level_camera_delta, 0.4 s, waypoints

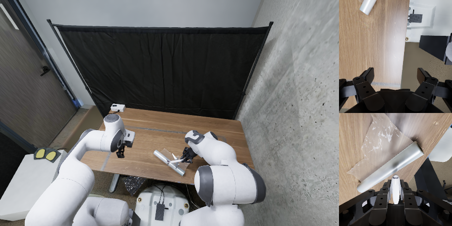R 131 1009 473, -54 84 -10, 16 -2 -99, 16. L -270 838 449, -2 100 1, -6 1 -100, 78. Camera 1151, 2 72 69, 100 -3 0

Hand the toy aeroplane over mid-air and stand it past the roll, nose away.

R441499506502498500484 L544533508499488496489
